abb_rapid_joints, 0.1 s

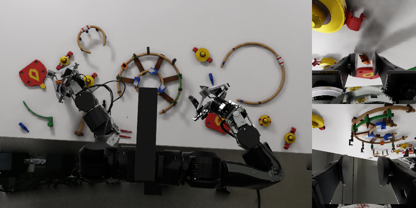R joints -1 54 -23 111 44 24 -28, 273 -147 160, 53 61 -59, -75 66 0, 50. L joints -23 -2 -39 65 8 30 49, 306 385 13, 16 50 -85, -95 32 1, 30. Camera 10 -17 1560, 15 1 -99, 7 -100 0
T_ROB_R: MoveAbsJ [-1.4,54.0,-22.6,110.9,44.5,23.6,-28.5], vmax, fine, tool0;
T_ROB_R: g_MoveTo 50.1;
T_ROB_L: MoveAbsJ [-23.1,-2.0,-39.2,64.9,8.5,30.1,49.2], vmax, fine, tool0;
T_ROB_L: g_MoveTo 29.9;

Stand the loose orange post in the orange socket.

T_ROB_R: g_MoveTo 50.4;
T_ROB_L: MoveAbsJ [-23.4,-2.4,-39.4,63.7,7.9,29.7,48.0], vmax, fine, tool0;
T_ROB_L: g_MoveTo 29.6;
